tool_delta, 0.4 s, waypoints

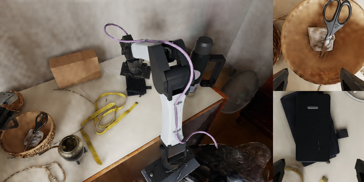R 6 593 647, 9 91 40, 98 -1 -20, 89. L -472 549 339, 7 97 22, 97 -1 -23, 66. Camera 712, 0 74 67, 100 -1 0

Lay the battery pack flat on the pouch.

done
